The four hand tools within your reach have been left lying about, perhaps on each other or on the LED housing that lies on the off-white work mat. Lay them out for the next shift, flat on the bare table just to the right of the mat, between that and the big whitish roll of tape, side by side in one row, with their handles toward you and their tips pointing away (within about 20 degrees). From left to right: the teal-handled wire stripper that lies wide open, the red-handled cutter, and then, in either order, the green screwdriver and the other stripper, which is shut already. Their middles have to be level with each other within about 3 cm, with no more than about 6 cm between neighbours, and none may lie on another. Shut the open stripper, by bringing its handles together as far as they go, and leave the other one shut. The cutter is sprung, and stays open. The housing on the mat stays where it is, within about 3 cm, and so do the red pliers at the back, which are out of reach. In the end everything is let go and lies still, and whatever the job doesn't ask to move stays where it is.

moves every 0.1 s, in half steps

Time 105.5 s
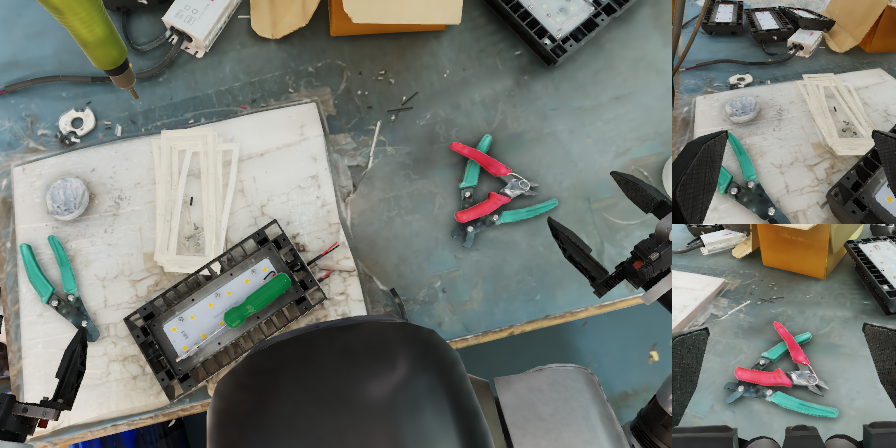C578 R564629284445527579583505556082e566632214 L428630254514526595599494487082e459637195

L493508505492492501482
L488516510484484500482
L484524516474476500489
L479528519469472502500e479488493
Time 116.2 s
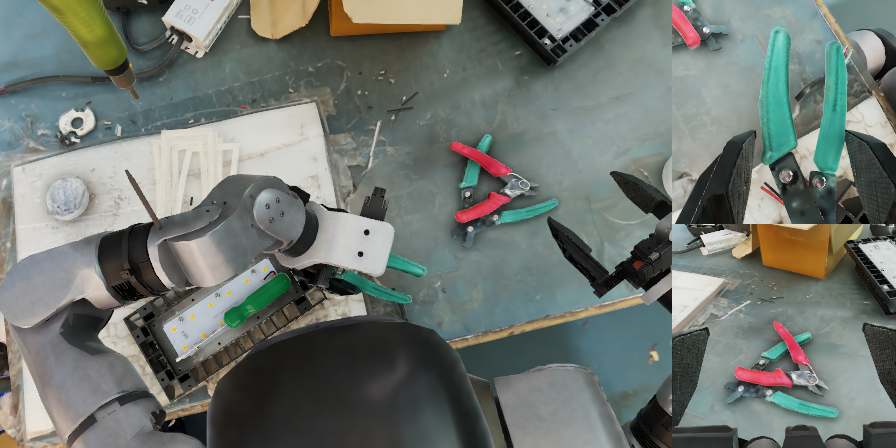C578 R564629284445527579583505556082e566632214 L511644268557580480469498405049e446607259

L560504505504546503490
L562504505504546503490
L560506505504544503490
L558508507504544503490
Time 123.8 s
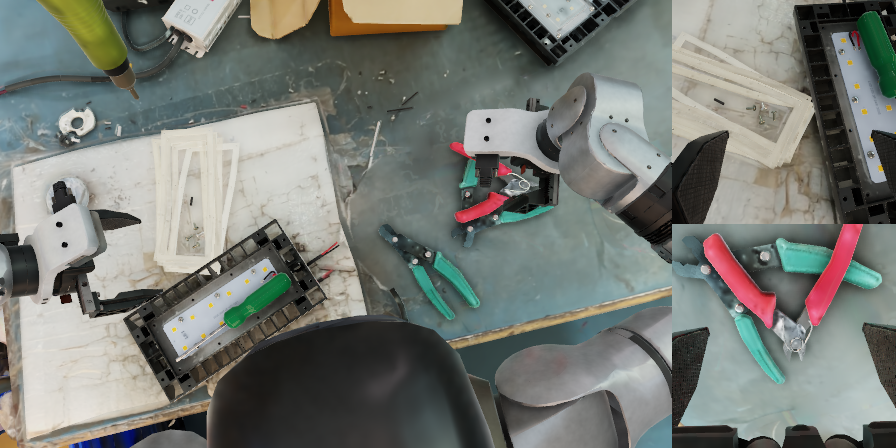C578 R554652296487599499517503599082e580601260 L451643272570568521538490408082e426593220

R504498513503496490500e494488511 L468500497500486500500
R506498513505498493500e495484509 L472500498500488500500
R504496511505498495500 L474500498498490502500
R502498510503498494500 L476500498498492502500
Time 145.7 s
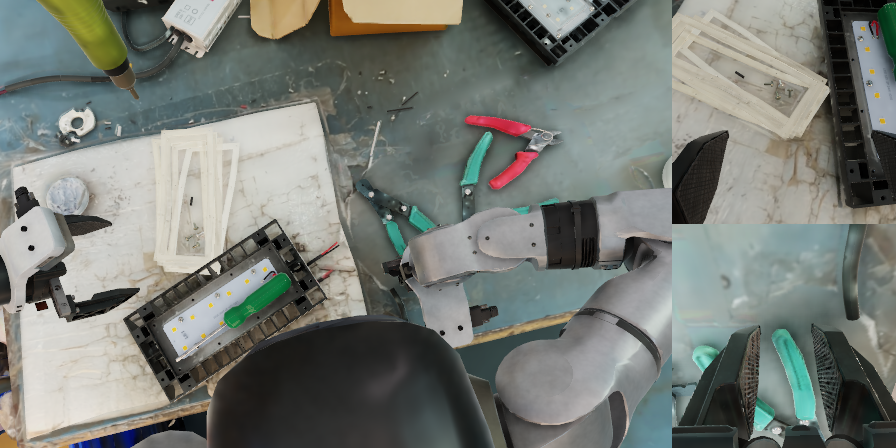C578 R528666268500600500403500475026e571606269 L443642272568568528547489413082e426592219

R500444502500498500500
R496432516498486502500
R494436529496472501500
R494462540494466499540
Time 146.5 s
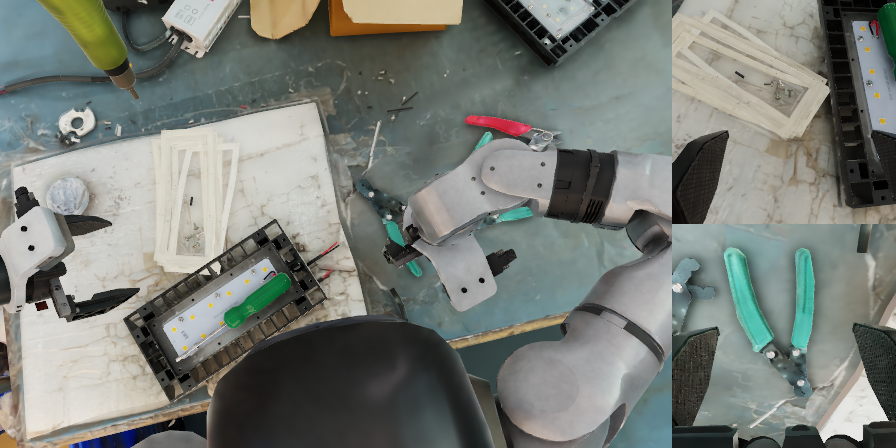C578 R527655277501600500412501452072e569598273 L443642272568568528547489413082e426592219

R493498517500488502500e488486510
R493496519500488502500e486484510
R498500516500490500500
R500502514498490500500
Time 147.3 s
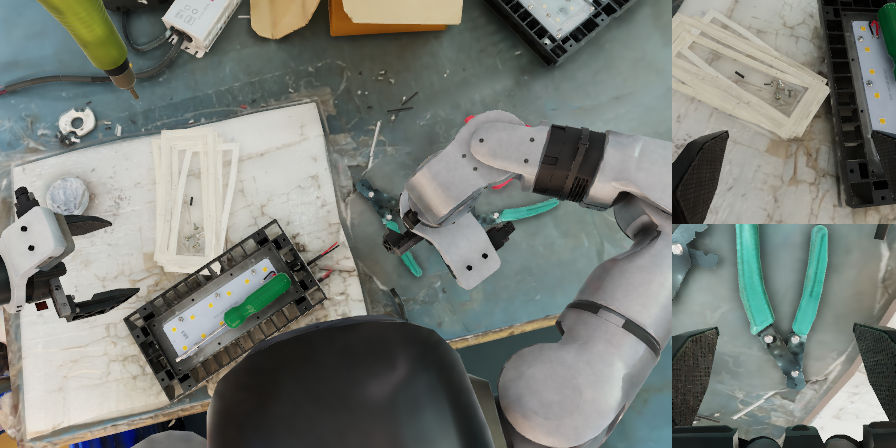C578 R526655281501600498419500441072e566597275 L443642272568568528547489413082e426592219

R497496508
R497496504
R495496503
R495496503
R495498503
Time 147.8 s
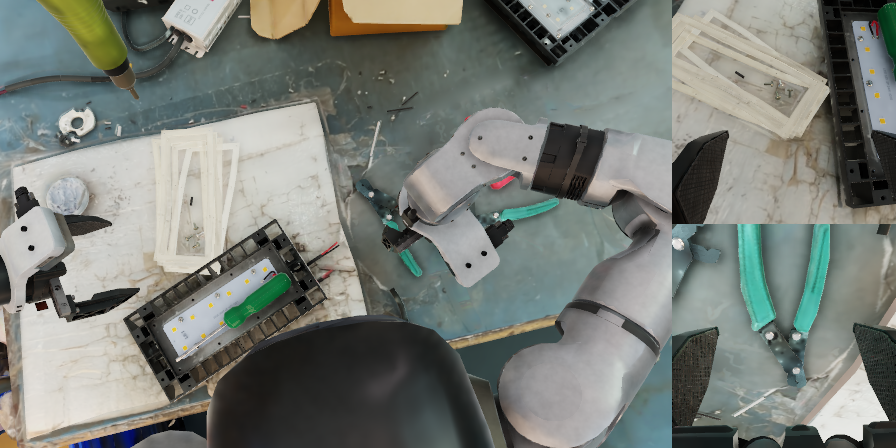C578 R526655282501600499419500441072e566597276 L443642272568568528547489413082e426592219

R498498502
hold
hold
hold
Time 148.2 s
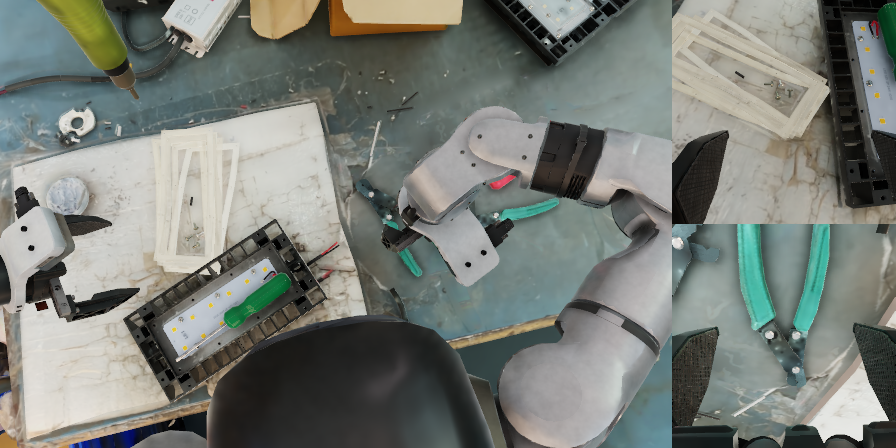C578 R526654282501600499419500441072e566597276 L443642272568568528547489413082e426592219

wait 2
R502520500
R504540501
R503550505
R503548507
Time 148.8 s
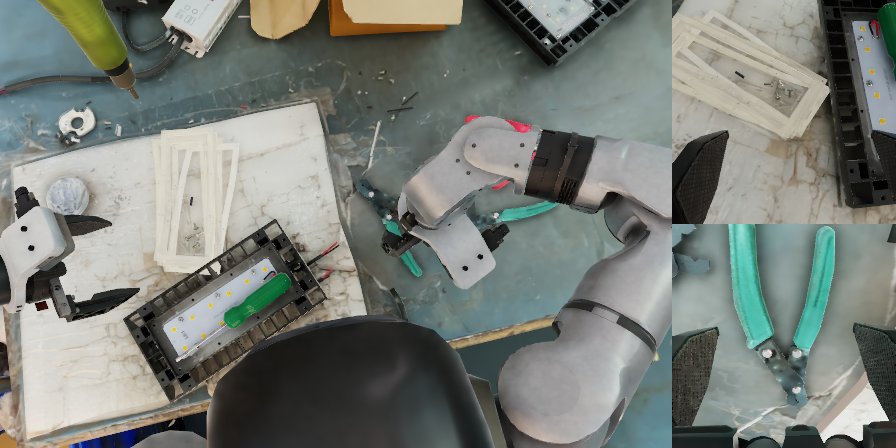C578 R526660281500600497419499441072e565600276 L443642272568568528547489413082e426592219

R501540506
R501536506
R501526504
R503522505
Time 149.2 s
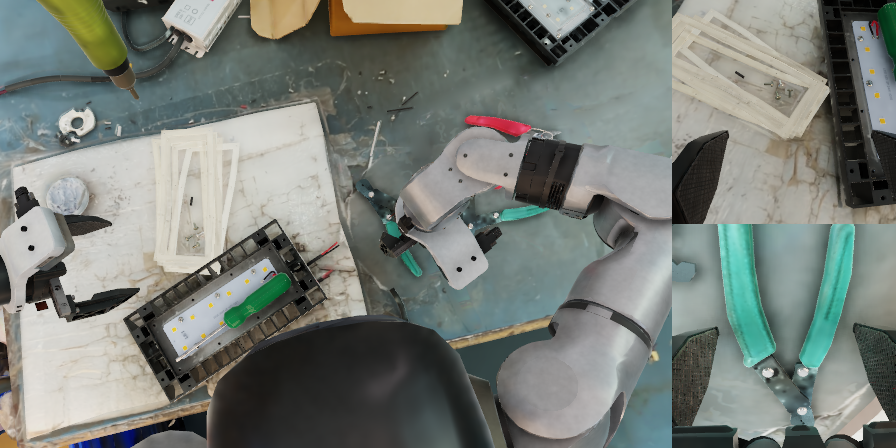C578 R526666282500600498419499441072e565604275 L443642272568568528547489413082e426592219

R502514502
R502508500
R502504498
R502504498
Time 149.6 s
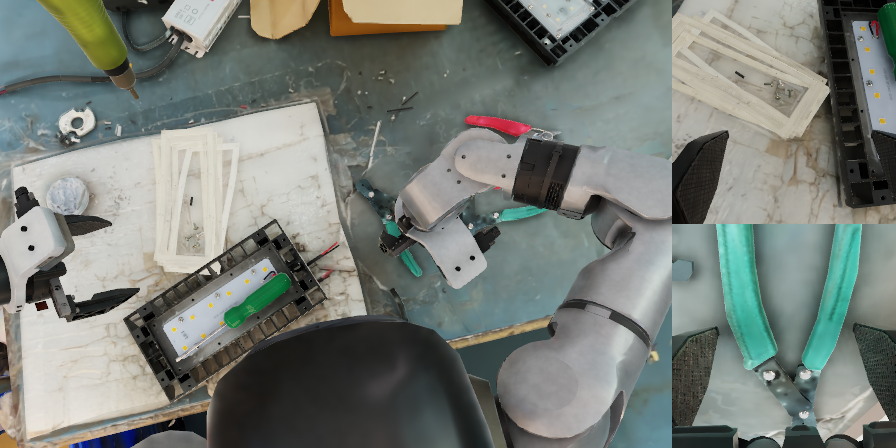C578 R526667283500600499419499441072e565604275 L443642272568568528547489413082e426592219

R502504498500500500460
R502504498500500500460
R502504498500500498460
R502502498500500498460
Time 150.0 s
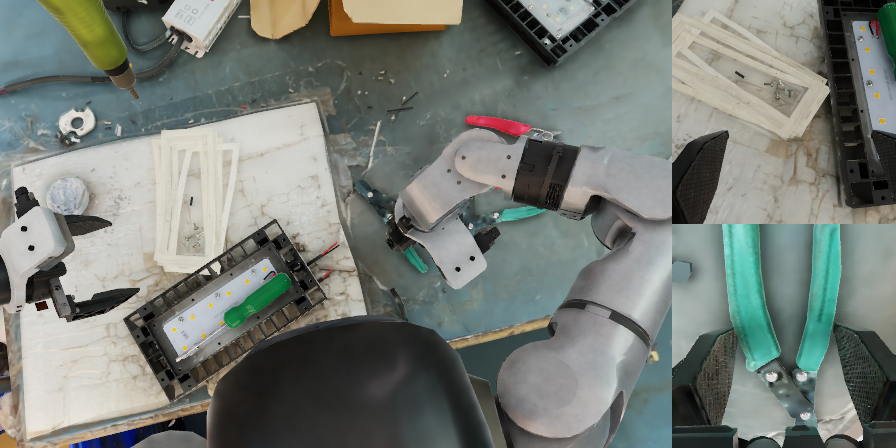C578 R526667282500600499419499441050e565604275 L443642272568568528547489413082e426592219

R502502498500500500460
R502502498500500500460
R502494498
R502486500
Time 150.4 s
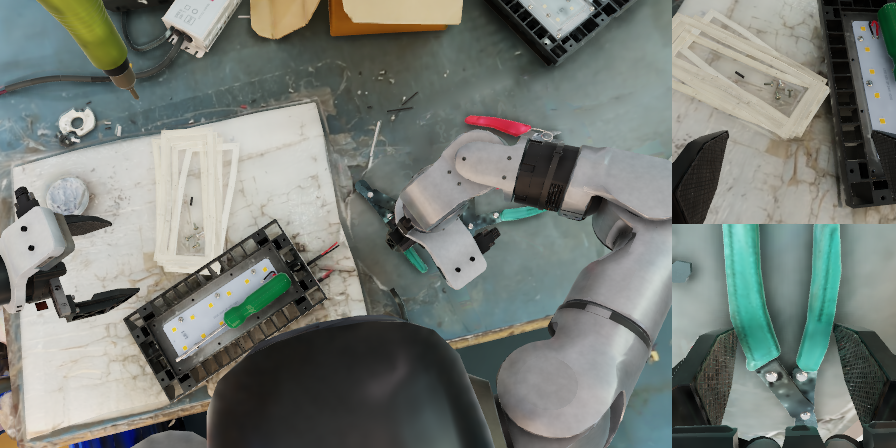C578 R526667283500600499419500442050e565604275 L443642272568568528547489413082e426592219

R500470498
R498454498
R496440497
R495432495
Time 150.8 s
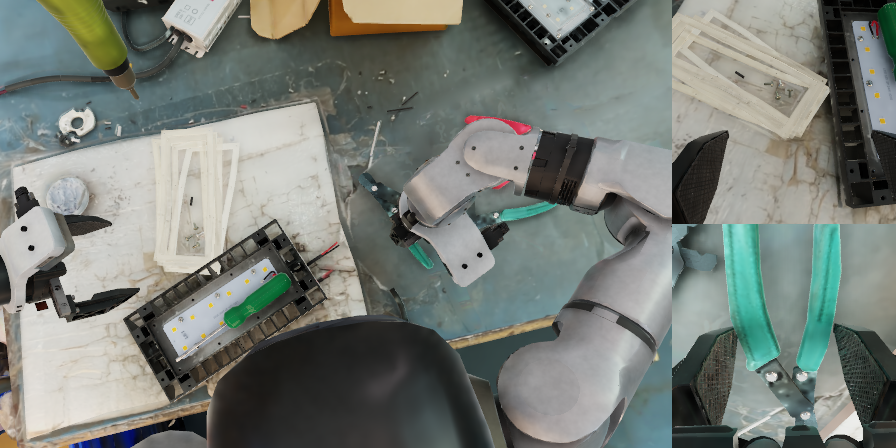C578 R527659283501600500419501442050e566600275 L443642272568568528547489413082e426592219

R495452495
R495476493
R494490497
R496492501
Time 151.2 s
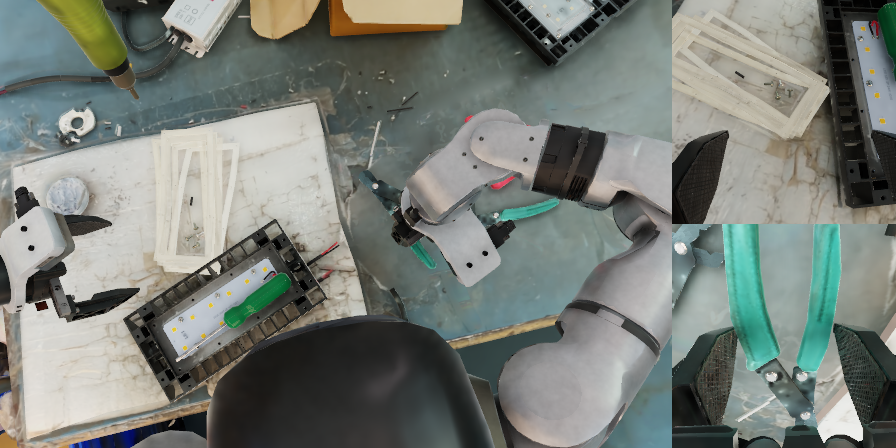C578 R527656282501600499419500442050e566597275 L443642272568568528547489413082e426592219

R496492501
R496492501
R496494501
R496496501
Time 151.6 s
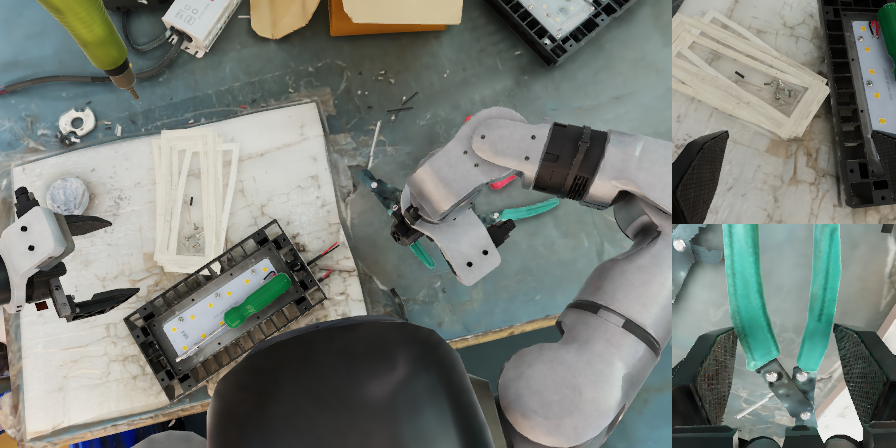C578 R527655282500600499419499442050e566597275 L443642272568568528547489413082e426592219

hold
hold
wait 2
R530500502500506500490
R560500505500514500490
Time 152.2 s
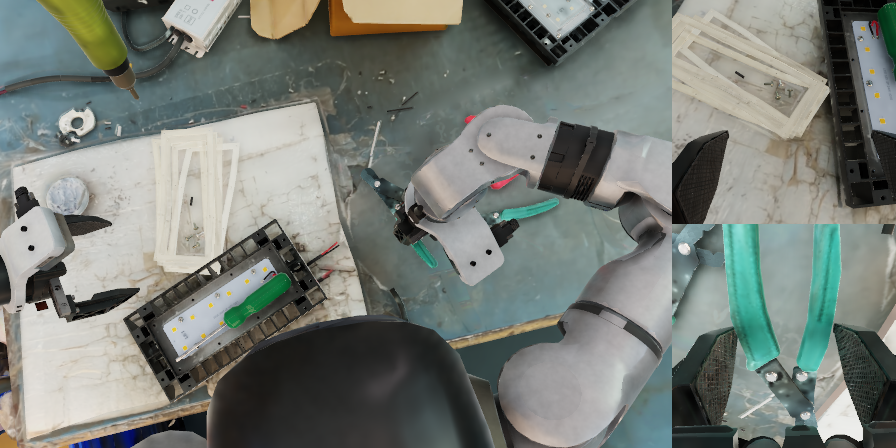C578 R529655283500600498417499444050e568596274 L443642272568568528547489413082e426592219

R580500506502518500490
R578500505502516500490
R574498507502514500490
R574500507500516500490
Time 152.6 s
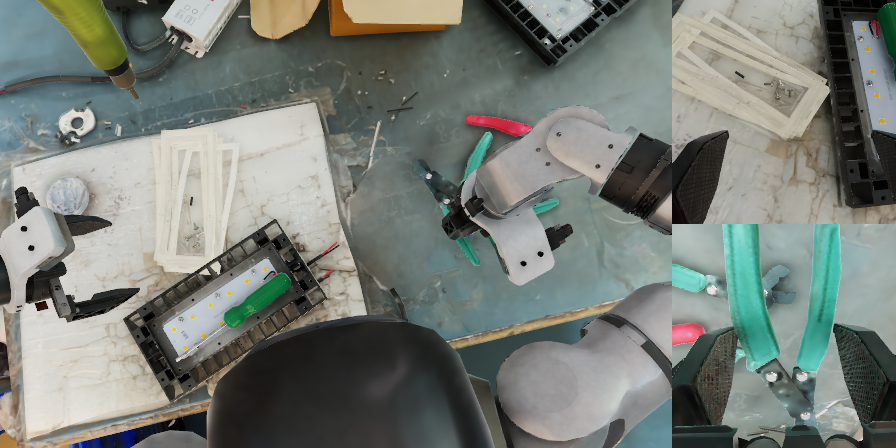C578 R543654283499600499411499454050e576592265 L443642272568568528547489413082e426592219

R580500508500518498490
R580500508500518498490
R581500510502516498490
R586500509502518498490
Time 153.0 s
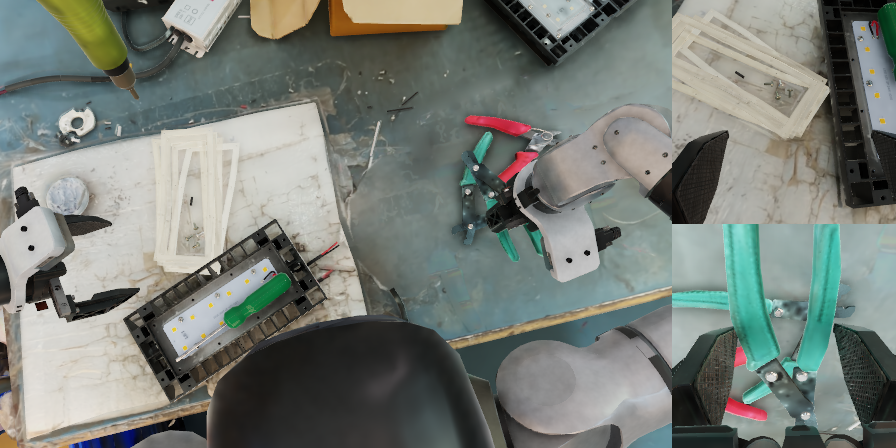C578 R556654284498600498407498464050e580589259 L443642272568568528547489413082e426592219

R586500509501518496490
R588502509501518496490
R590502509501520496490
R584502506501518494490
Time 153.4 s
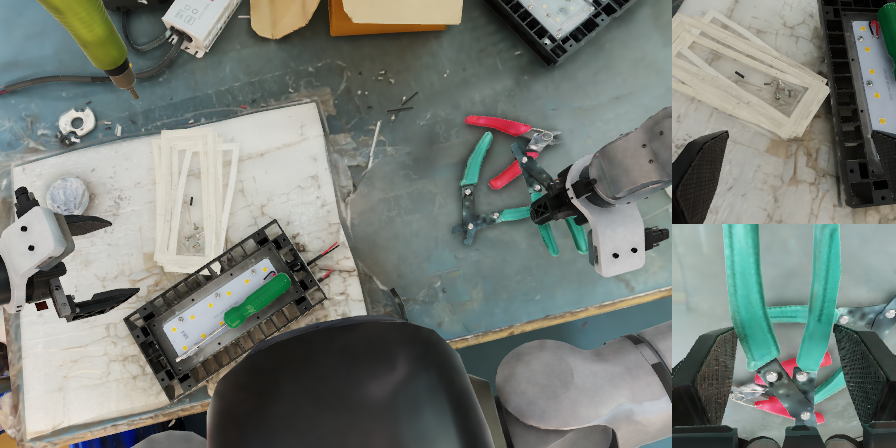C578 R569654286498600499403497475050e581587255 L443642272568568528547489413082e426592219

R584506506501518496490
R590510505501518496490
R574508503501516494490
R571514500499514492490
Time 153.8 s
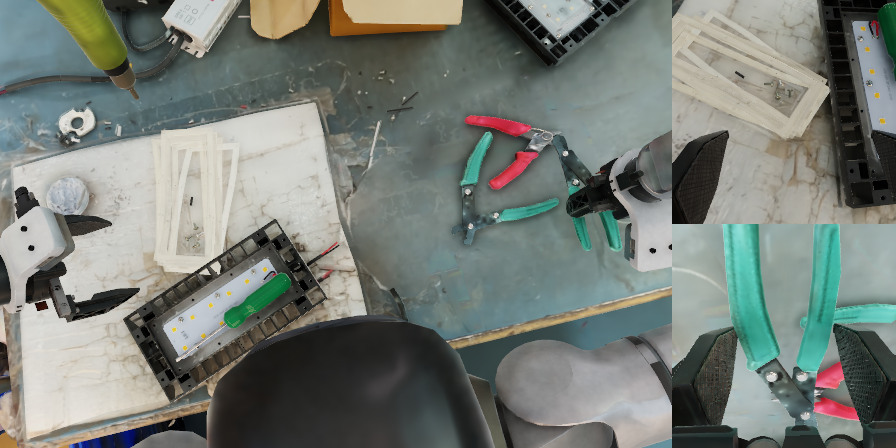C578 R580655288497600499401497484050e581587255 L443642272568568528547489413082e426592219

R563522497499514494490
R559522497499510492490
R543524496499508494490
R535528497499504494490
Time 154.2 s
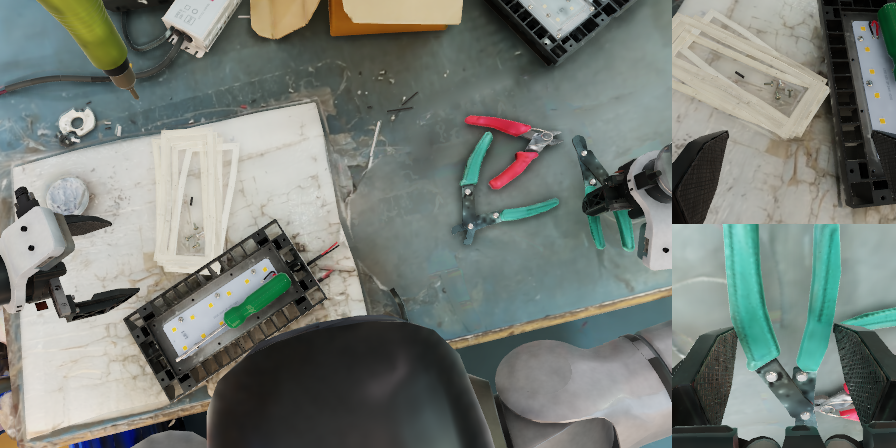C578 R586659288497600500401497489050e581589255 L443642272568568528547489413082e426592219

R531530495497504495490
R529520494499504494490
R524516491499502494490
R520516491499502494490
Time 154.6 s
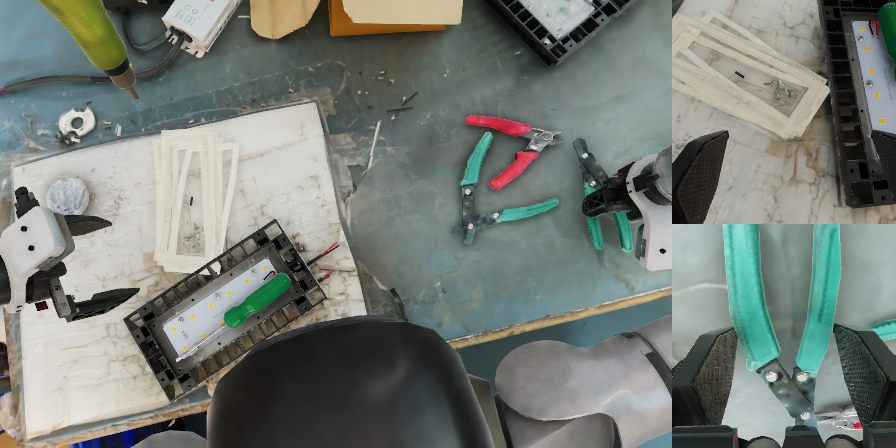C578 R588663289497600500401497490050e581591257 L443642272568568528547489413082e426592219

R518516490497502495490
R513516492
R518514490497502495490
R518514490497502493490
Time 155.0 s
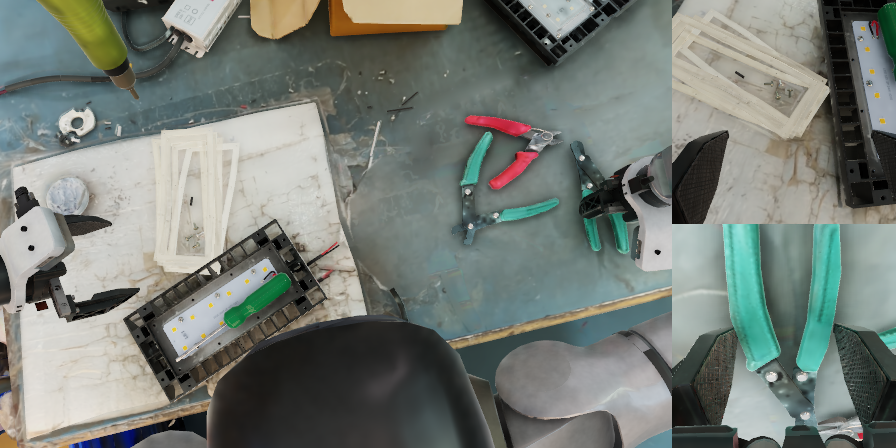C578 R588665289497600500401497490050e581592257 L443642272568568528547489413082e426592219

R518514490497502493490
R516512490497502493490
R516508490
R516506490
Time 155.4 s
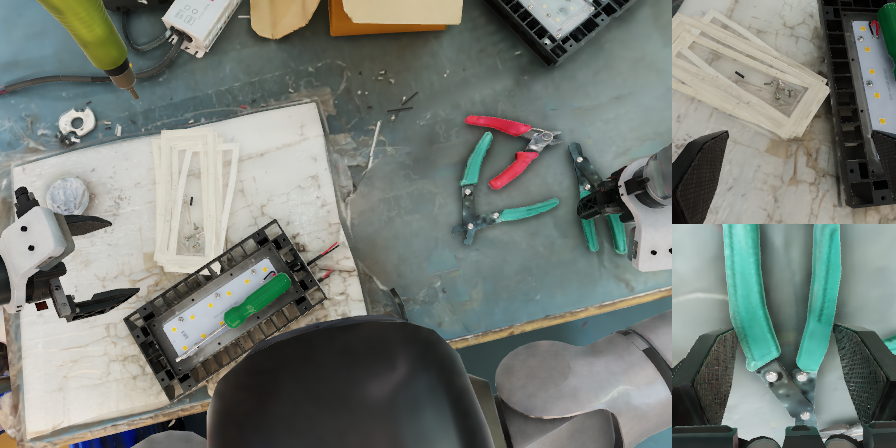C578 R588666289498600500401498490050e581593258 L443642272568568528547489413082e426592219

R516504490
R516504490
R516502488
R511502492
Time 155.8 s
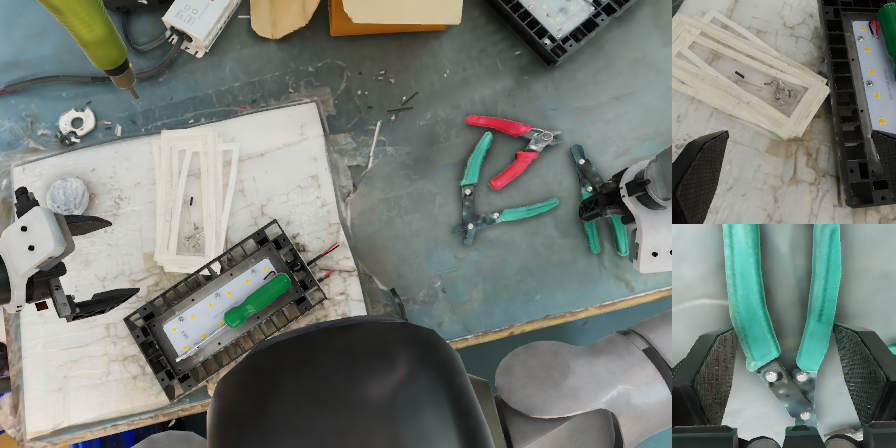C578 R589667288498600499400498491050e581593258 L443642272568568528547489413082e426592219

R509500495
R507498497
R506498499
R504498499
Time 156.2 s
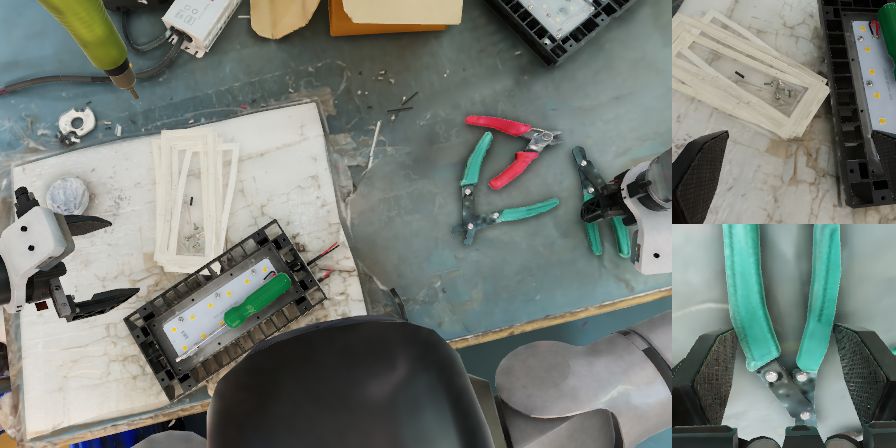C578 R589667288499600499400499491050e581593258 L443642272568568528547489413082e426592219

hold
hold
hold
hold
R500500500502500502517
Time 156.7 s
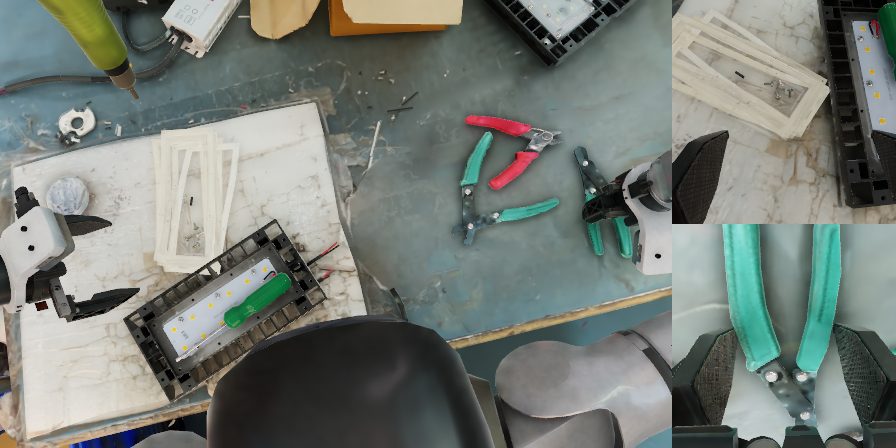C578 R590667287500600499400500491051e581593257 L443642272568568528547489413082e426592219

R498500500502500502517
R498500500500500502514
R496502499
hold
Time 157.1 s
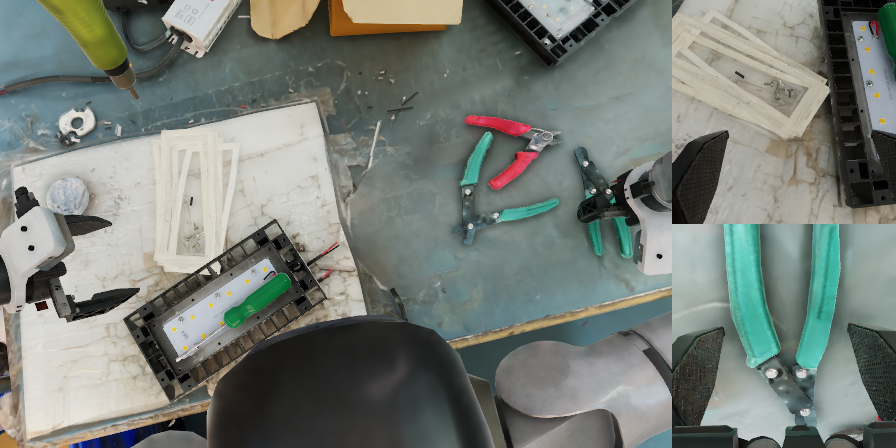C578 R590666288499600499400499491066e581593257 L443642272568568528547489413082e426592219

hold
hold
R496468501
R492436501498504500500
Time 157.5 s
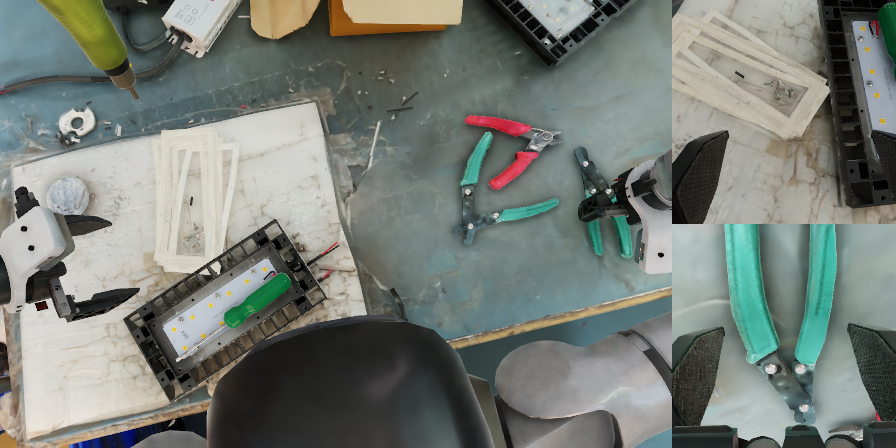C578 R590663288499600499400499492066e581592257 L443642272568568528547489413082e426592219

R465432501492518499500
R441446499486532500500
R444470498487526506500
R439484499487528508516
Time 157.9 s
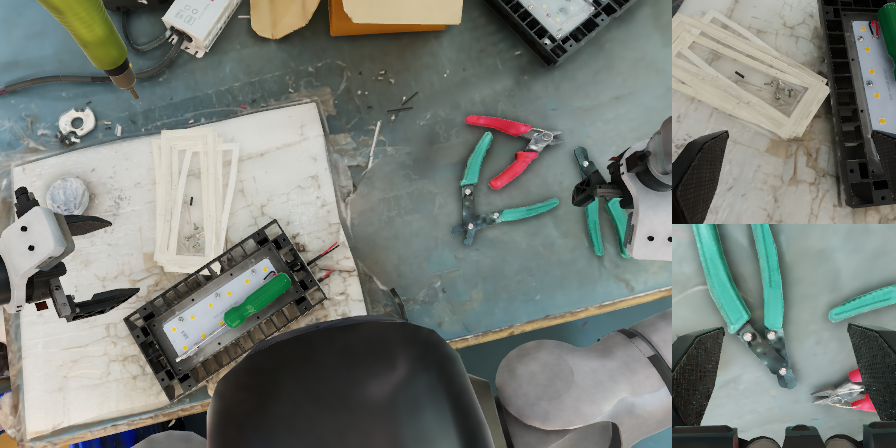C578 R583655288501600493400502506069e580590259 L443642272568568528547489413082e426592219

R435492502485532506516
R414494505482542510509
R415496504482544510500
R415500504482546512500
